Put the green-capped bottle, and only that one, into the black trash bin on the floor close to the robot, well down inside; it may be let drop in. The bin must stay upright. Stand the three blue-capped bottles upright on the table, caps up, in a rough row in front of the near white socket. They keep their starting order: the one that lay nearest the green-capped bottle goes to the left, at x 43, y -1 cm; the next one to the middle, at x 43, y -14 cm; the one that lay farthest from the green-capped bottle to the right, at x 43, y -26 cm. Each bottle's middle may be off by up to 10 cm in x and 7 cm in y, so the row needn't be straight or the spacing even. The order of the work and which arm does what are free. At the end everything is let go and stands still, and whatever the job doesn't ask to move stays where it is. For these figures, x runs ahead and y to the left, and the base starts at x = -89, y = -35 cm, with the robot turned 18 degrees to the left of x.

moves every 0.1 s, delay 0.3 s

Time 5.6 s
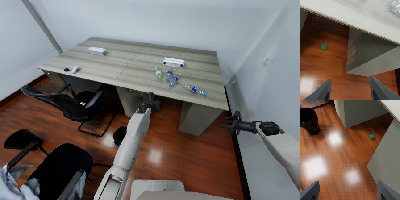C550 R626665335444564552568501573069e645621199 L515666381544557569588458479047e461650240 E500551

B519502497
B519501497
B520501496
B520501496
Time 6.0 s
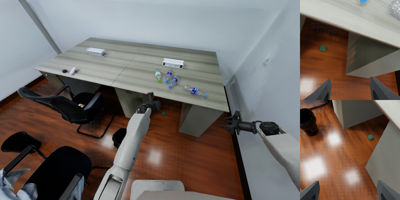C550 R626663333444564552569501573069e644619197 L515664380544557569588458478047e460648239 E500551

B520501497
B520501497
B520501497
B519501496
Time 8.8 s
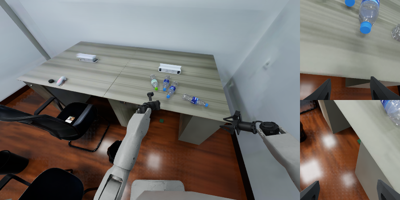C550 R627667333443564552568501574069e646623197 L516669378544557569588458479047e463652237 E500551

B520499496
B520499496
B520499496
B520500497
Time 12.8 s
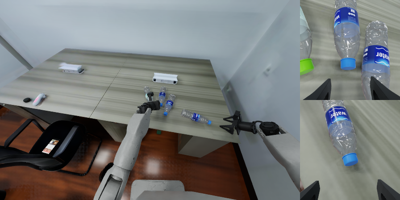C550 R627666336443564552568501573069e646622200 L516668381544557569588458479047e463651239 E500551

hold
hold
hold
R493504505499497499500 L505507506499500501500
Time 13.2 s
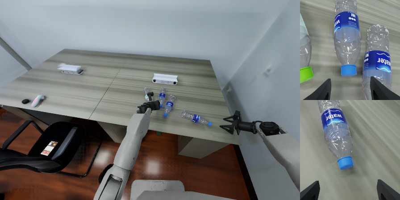C551 R625667330443564552568501573069e644623195 L514669376544557569588458479047e461652235 E500551

R486508510499495499500 L509515513497500501500
R482511515499492498500 L514521516496500501500
R485513517499491497500 L516520516497499500500e502493522
R488516515499490496500 L517523512497500500500e499494519
R490515514499491497500 L513525508496500501500
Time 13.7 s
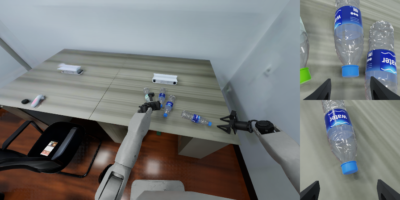C551 R621670332441565548564502577069e644624198 L516674378543560567589458480047e462652237 E500551

R496509510500495498500 L501516507497499502500
R498510508500495498500 L503511505
R498513505499494498500 L506509503e495498507
R497516503498494498500 L507508503e494497507
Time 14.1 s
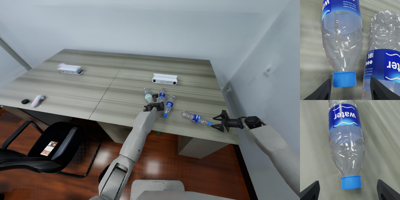C551 R615677337438568539554501584069e644625208 L523683381543564564589458482047e464650243 E500551

R499507505500497499500 L504506501499500500500
R499506504500498499500 L498505502
R498508502 L498503502
R497509501 L501503501e493498504
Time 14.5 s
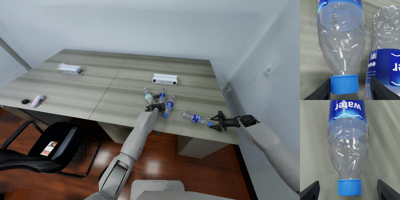C551 R614682338437570533547501588069e643625213 L526687381543564563589458482047e463649246 E500551

R497508500500498500500 L501503501e491498504
R498507500 L498502502
R499506501 L496501503
R499507501 L497500502
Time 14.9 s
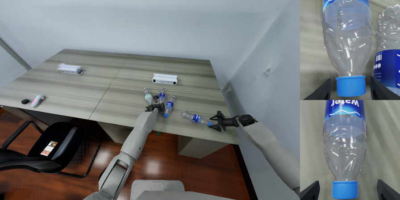C551 R614684339437571532546501589069e642625215 L525688382542565563589458484047e463649246 E500551

R499506500 L498499502
R499503500 L498499502
L498499501
L498499501
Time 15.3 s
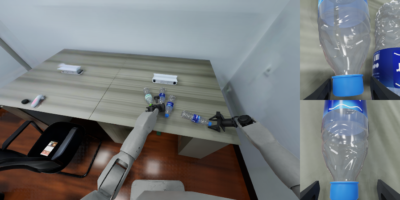C551 R614687339437571531545500589069e642626216 L526689382543565563589458483047e461648247 E500551

hold
hold
hold
hold
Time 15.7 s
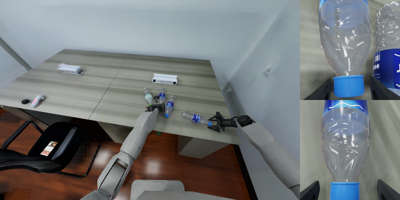C551 R614687339437571531545501589069e641626216 L526689382543565563589458483047e461648247 E500551

R499500500500500500460 L500500500500500500460
R500500500500500500460 L500500500500500500460
R500500500499500500460 L500500500500500500467
R500500500500500500465 L500500500500500500469
R500500500500500500470 L500501500500500500469
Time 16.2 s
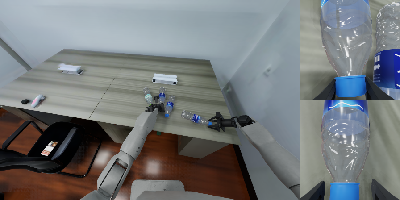C551 R614688339437571531545501590046e641626216 L526689382543565563589458483033e461648247 E500551

R500500500500500500470 L500500500500500500469
R500500500500500500470
R500498499501499499490 L500497500
R500495499503498497490 L500494500
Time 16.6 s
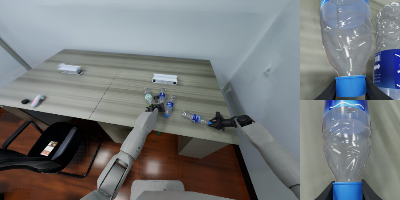C551 R614688339437571531544501590031e641626216 L526689382543565563589458483032e461648247 E500551

R501491502506496495490 L497488502502503504490
R501489503508494494490 L495481504504506507490
R503486506509494493490 L491478509507509511490
R502484507510494493490 L491476511508512513490e466488523
R502483509510494493490 L492478512508513514490e463484526
R502483510509493492490 L488477515509512514490
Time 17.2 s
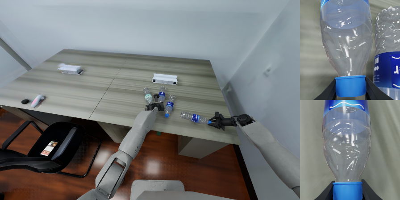C551 R613684340439572533538490592031e643625215 L524684383541566563591465478032e457647249 E500551

R502481513509493492490 L487477516509511514490
R501479515510493492490 L490478515509512514490
R501477518510493492490 L492479515508512515490
R501479518509493492490 L494480515508512514490
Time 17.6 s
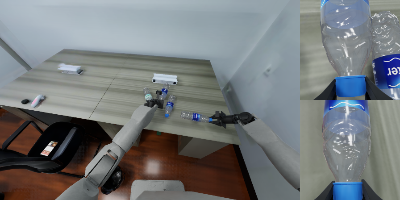C551 R613679343444574536528476593031e645623216 L522677387540566564590485458032e446642258 E500551

R501479519509494492490 L493479517508512514490e474471530
R500479519510494492490 L492479518508512514490e475469530
R500479520509493492490 L490477520509512515490
R500480521509493492490 L490477522509512515490
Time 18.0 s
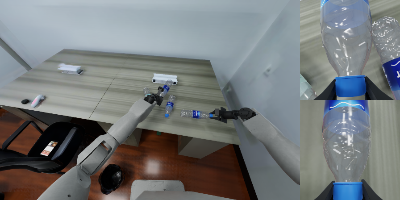C551 R613672349449576540515462591031e647620219 L521670391539566564581508443032e437634267 E500551

R500479523509493492490 L493478520509512513490
R501480523509493492490 L494477520509512513490
R500480523508493491490 L494480518508512514490
R500480524508494491490 L495481519507512514490
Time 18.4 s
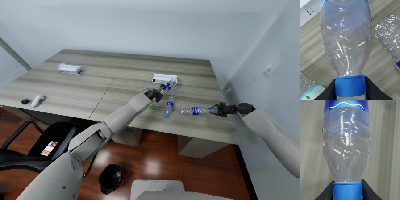C551 R613666356453576545501450587031e648618224 L519664397537567564566530431032e429623278 E500551

R499480525508493491490 L495479521508512514490
R498480525508493492490 L495478521509512514490
R498481525508493492490 L496478520508512513490
R496481526508493491490 L496481518507512513490
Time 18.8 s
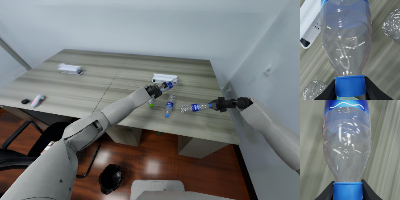C551 R612660364459577548485442580031e648617230 L518659402536568564545548425032e426613286 E500551

R495482526508493491490 L496481519508512514490
R494481526508493492490 L497481519508512514490
R494482526507493492490 L498481519507512514490
R494483526507493491490 L498481519507512514490
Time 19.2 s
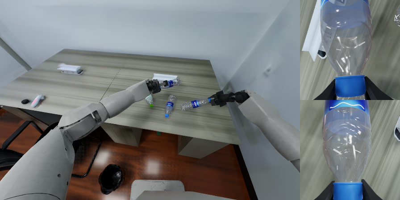C551 R612654373464578552469438572031e646615238 L516653409535567565520562425032e425602293 E500551

R492482526507493491490 L501480518507513513490
R492482526507493491490 L503481517507513513490
R492483526507493491490 L502483517507513514490
R491483525506493491490 L501484517507513514490
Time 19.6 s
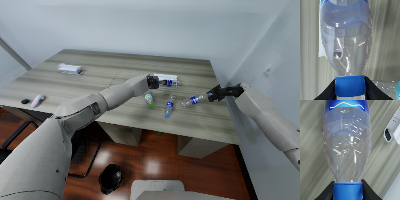C551 R610649383469578555454437563031e644614246 L514648416532568566493571430032e426593299 E500551

R489484525506493491490 L501483517507513513490
R488484525506493491490 L501483516507513513490
R487485525506493491490 L501485516506513514490
R486486524506493490490 L502486516506512514490e513494506
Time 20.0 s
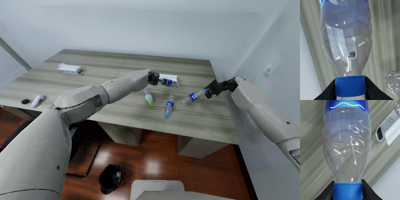C551 R608644392475577558439441552031e640612254 L513643422532568566467573440032e428585303 E500551

R484486524505493490490 L503486516507512514490e514498505
R483487523505493491490 L504490513506513513490
R481487523505493491490 L502497510504513514490
R481489522505493490490 L501493513505513514490
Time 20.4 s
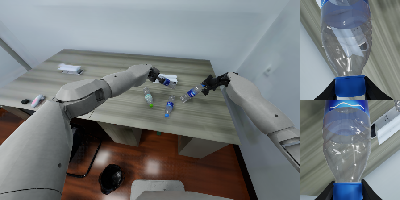C551 R603640401481577561426448542031e636610262 L512637428529568567442568456032e432579306 E500551

R478490521505493490490 L502487514506513514490e514498504
R476490521504493490490 L503485515507513513490e514501503
R474491520504493490490e488487521 L503494512506512512490
R472491519504493490490e488485521 L501503508504513515490
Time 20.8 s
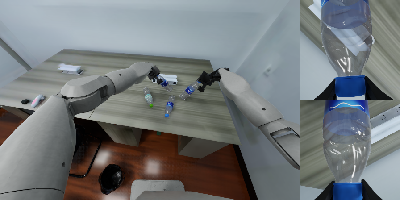C551 R597637409486575564415458531031e631608270 L511637432528570566422556473032e436576308 E500551

R474490518504493489490 L502501508504513515490
R474490519504493489490 L504494510505513513490e515503502
R471494517504493490490 L504490512506513513490e515505501
R468498514503493490490 L503500509505513513490
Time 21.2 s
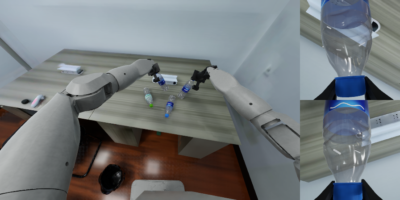C551 R586637416491575566406471520031e626604277 L511635437527570566409541493032e441575310 E500551

R469500513503494491490 L501511504504512514490
R472501513502495492490e484489516 L503507503504511512490
R479499510502496494490e489488514 L503501503503508508490e510508499
R486497510502497495490 L503498505503507507490e510510499
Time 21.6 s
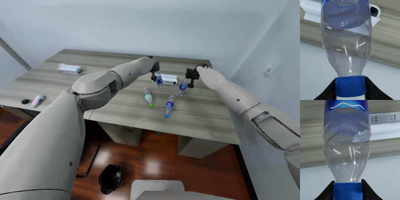C551 R576636422496572569402485510031e619601284 L511632442526570567404523513032e446574311 E500551

R489497509502498496490 L503506503502506506490
R491501507501498496490 L501512499501506508490
R493503504501498497490 L504508498501505505490
R495504501 L504505500501503503490e505510498
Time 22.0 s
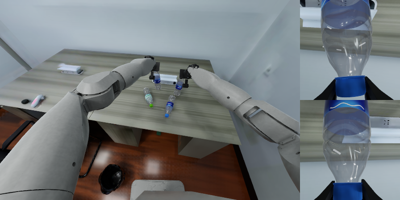C551 R568637426499572570400494504031e614599289 L511632444525569568404510526032e449575311 E500551

R500504500500499498490 L502507500501503503490e506513497
R504505500e505494501 L503511499501503502490
R504504500500499498490e505493501 L502516496
R503501501 L502512497
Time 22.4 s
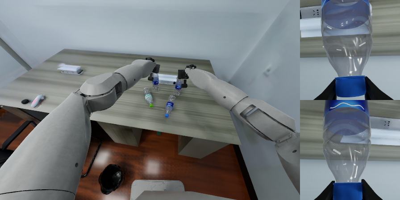C551 R565639427500571570400498502031e612598290 L511634444524570568405501532032e451577310 E500551

R503502501 L503507499
R503502501 L503504500
R502502500 L503502500
R502501500 L503501500
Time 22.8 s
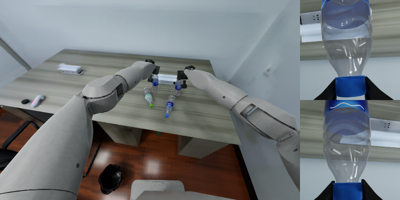C551 R565640427500571571400500500031e612597291 L511639443524571566406500534032e452579310 E500551

R502501500 L503501500
R502501500 L503501500
R502501500 L503501500
hold
hold
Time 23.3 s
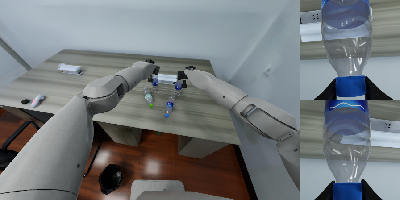C551 R565640427501571571400500501031e612597291 L511639443524570567406500534032e453579310 E500551

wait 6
R500501500500500500526 L500500499500500500529
R500501500500500500526 L500500499500500500529
R500500500500500500523 L499500500500500500526
R499499500500500500505 L500500500500500500507
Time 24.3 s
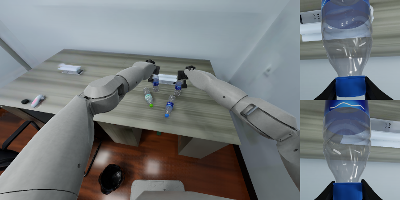C551 R565640427501571571400500501032e612597291 L512639443525570567406501534032e453580310 E500551

R500499500
hold
hold
R500496496 L499496496
